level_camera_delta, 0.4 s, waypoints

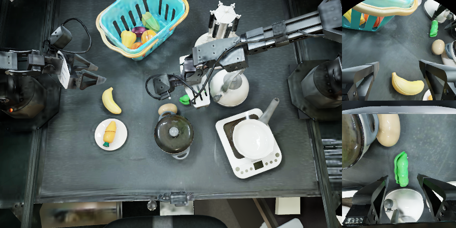R 61 742 283, -4 100 0, -24 -1 97, 56. L -223 697 330, 79 58 17, 48 -44 -76, 62. Camera 792, -1 96 28, 100 1 0

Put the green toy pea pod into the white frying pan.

R508539500500501497483 L500500500
